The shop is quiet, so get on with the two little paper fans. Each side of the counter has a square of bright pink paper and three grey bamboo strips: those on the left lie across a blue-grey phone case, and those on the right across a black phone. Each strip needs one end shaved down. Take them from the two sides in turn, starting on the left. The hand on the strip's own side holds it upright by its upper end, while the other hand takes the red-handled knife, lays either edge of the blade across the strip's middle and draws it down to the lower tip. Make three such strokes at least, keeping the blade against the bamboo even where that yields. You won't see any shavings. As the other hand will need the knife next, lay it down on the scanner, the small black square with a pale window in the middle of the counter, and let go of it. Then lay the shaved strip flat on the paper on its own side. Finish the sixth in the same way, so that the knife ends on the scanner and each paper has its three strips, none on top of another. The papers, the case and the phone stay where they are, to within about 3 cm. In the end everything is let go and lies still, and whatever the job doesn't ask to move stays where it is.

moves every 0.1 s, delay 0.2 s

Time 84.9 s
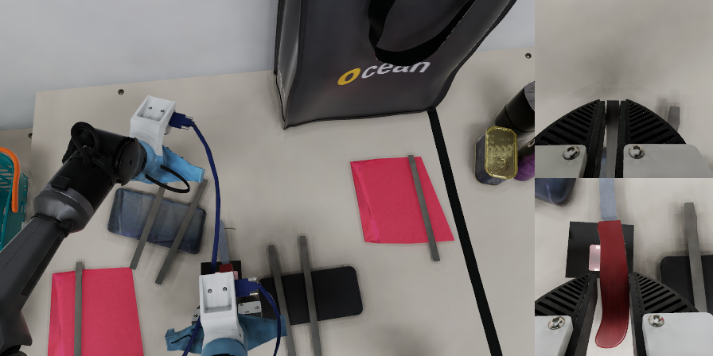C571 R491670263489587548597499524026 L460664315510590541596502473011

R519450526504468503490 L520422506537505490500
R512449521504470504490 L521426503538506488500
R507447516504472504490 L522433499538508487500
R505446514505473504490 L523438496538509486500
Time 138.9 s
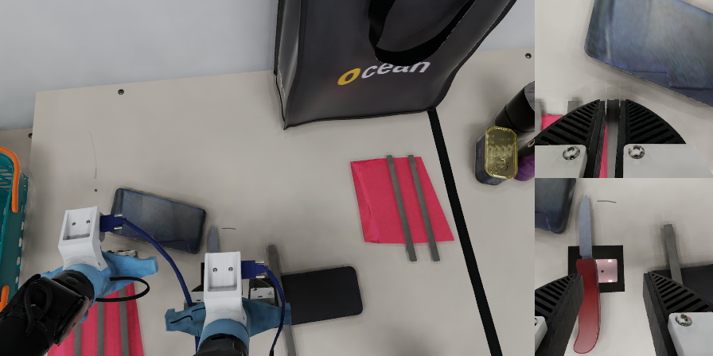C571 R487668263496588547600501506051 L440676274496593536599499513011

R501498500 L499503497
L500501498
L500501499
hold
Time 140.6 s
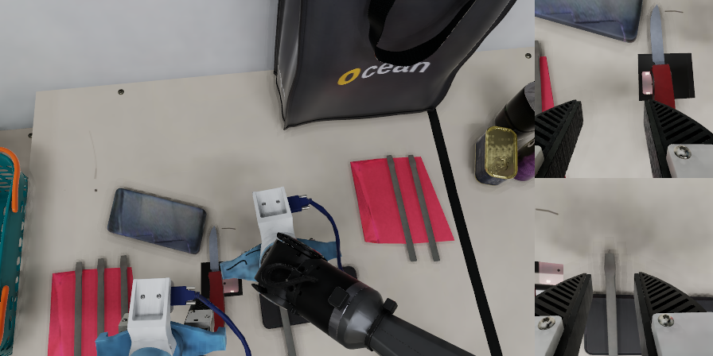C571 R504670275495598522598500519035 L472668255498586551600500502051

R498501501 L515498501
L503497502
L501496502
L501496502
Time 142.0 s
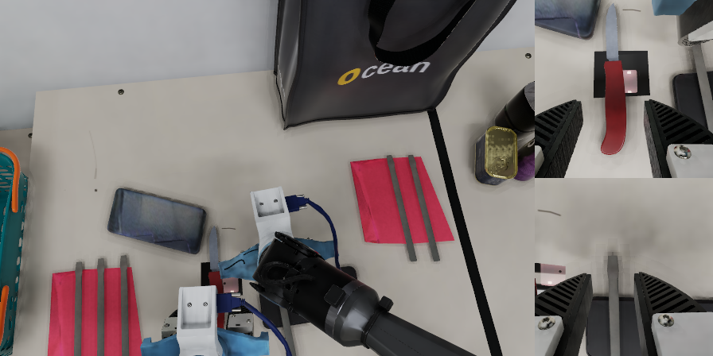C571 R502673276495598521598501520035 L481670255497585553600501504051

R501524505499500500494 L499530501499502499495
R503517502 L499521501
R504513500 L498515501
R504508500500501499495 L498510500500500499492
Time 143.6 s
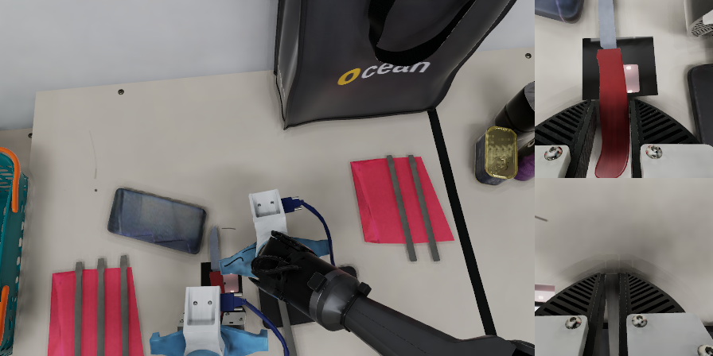C571 R502681278494598521598502519011 L481680256499585553600500502026

L500500499
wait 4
R498483504502498503500 L491486497
R495467508505496507500 L482472494
R489445518512492514500 L478457497500505501490
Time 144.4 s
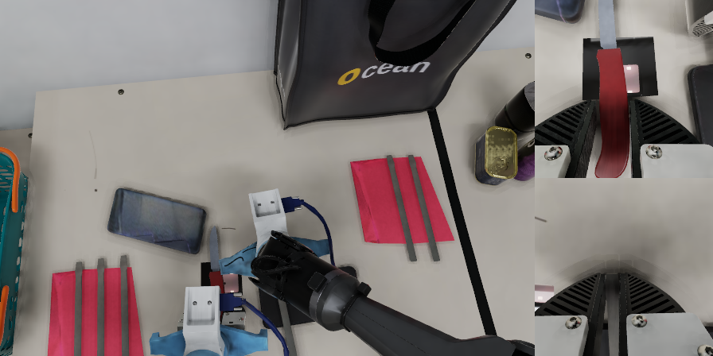C571 R502680278494597522598501520011 L479679255500585553600499502026

R483430526518489521500 L478449501500511501490
R479423532524486525500 L481449507500518502490
R477422534528485526500 L485450510501522501490
R479426533531487525500 L491450512501524500490
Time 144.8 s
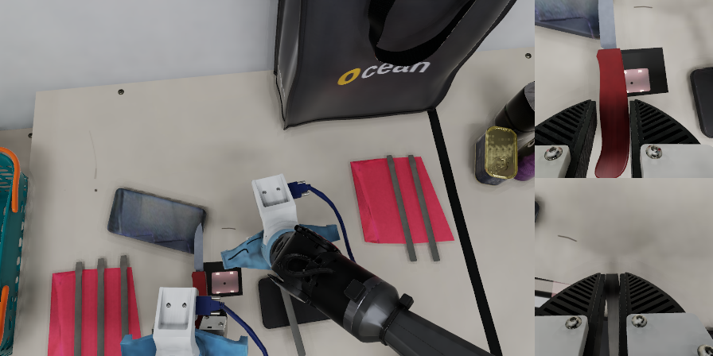C571 R499659286472589537593515533011 L472664255505586552599500490026

R481428533534488524500 L495449512502524500490
R484432532536490523500 L497449510502524499490
R486435531538491522500 L498449509502525499490
R491439529539492521500 L502448513502526499490
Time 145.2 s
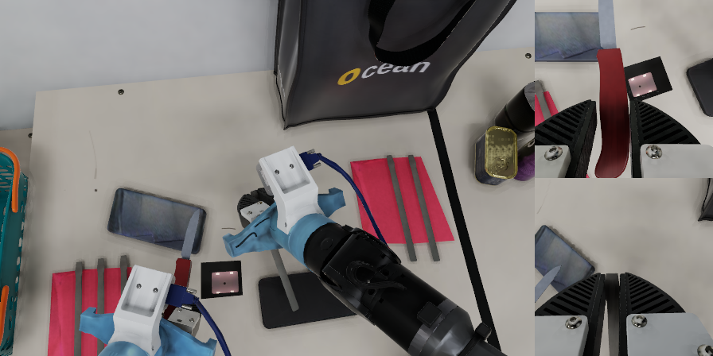C571 R493640296447563558583521552011 L468651259516586548594501466026

R495441528540491521500 L507447516502527498490
R498447523540492519500 L520454525503529498490
R499453518540492518500 L532464533503530498490
R501466514535496514500 L541477538502523498490
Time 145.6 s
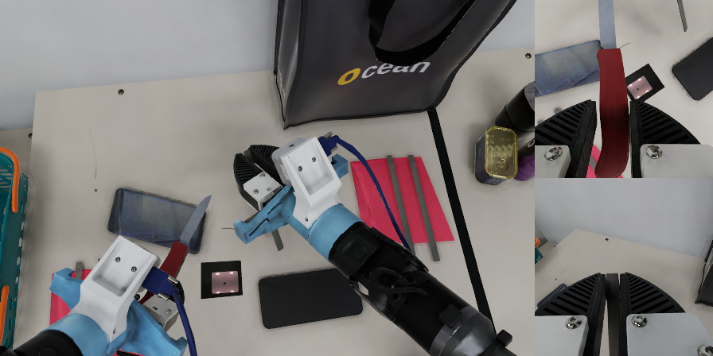C571 R492626306433524570574513566011 L469637265529587541581501441026

R504473511530499512500 L545485540502515498490
R504479506520500509500 L541489536502507498490
R505483503512501507500 L536491531502504498490
R504486501506501505500 L525490519502502498490
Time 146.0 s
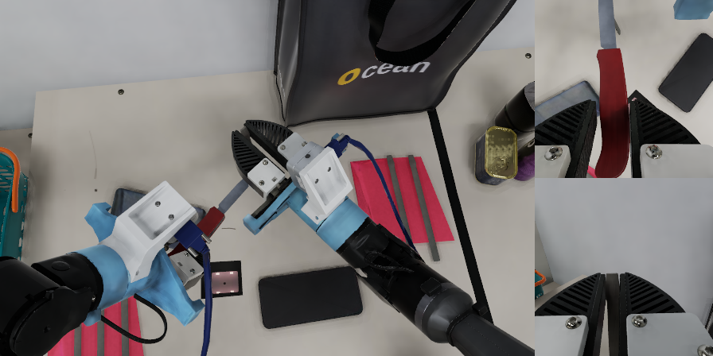C571 R491621309429499570570502571011 L480635277535587535571500429026

R504489501504501503500 L514490510502501498490
R504490501503502503500 L507490504502501498490
R504490501503502503500 L505490502503501498490
R503492501502501502500 L505490503503501498490
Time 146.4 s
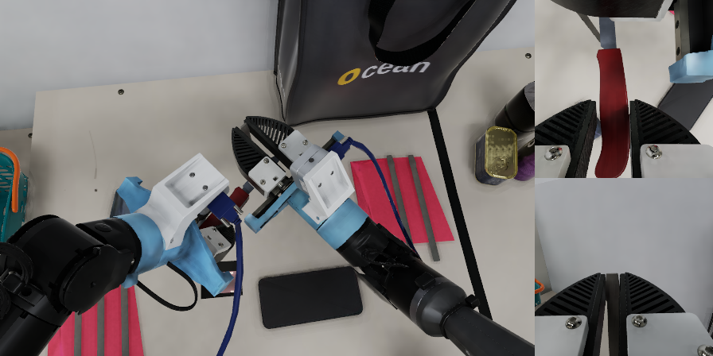C571 R492620309429496570570501571011 L485635281536587534570499429026

R501494500 L505490503503501498490
R501496499 L504490503503501498490
R501496499 L503493502
R501496499 L502495501
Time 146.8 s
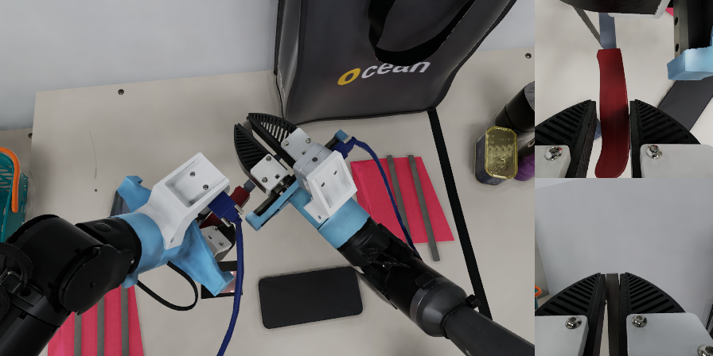C571 R492619309430494571571501570011 L485634281536586535570500428026

R500497499 L502496501
L502497500
L501498500
hold
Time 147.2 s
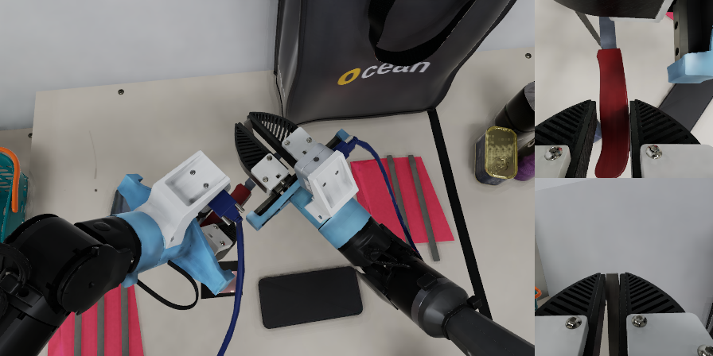C571 R492618309430493571571501570011 L486634282537586536570500428026

hold
hold
hold
hold
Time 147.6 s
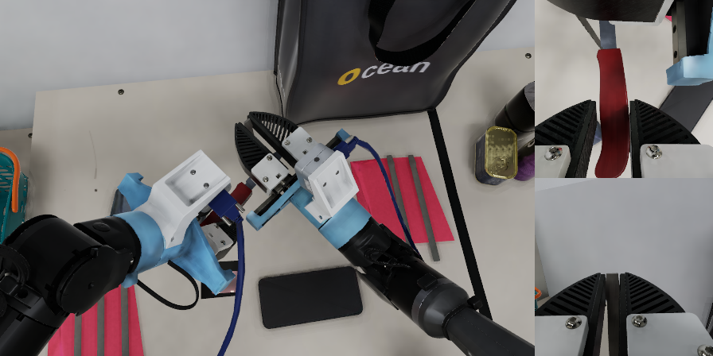C571 R492618309430493571571501570011 L486633282537586536569500428026

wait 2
L492502508
L484504516
L484522516
L488540512
L493556508
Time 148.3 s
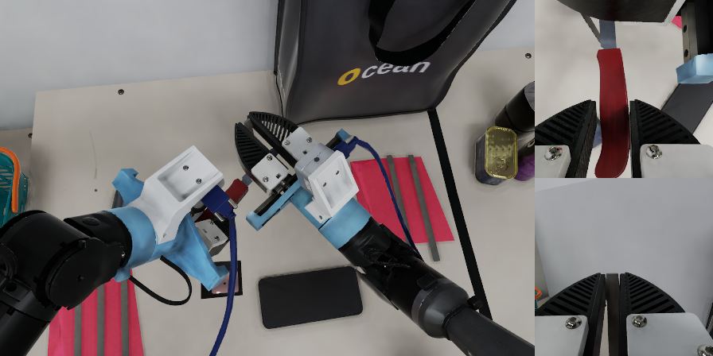C571 R492618309430493571571501570011 L482635285538584537569500428026

L495562506
L493562508
L492560510
L490560511
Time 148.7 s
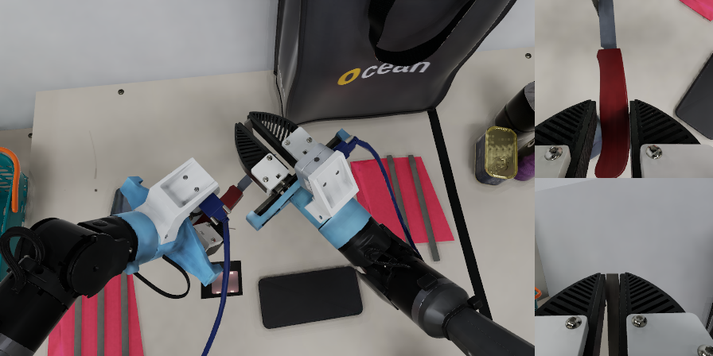C571 R492618309430493571571501570011 L481653286539585536568500427026

L489561511
L499542500
L510523488
L512477487
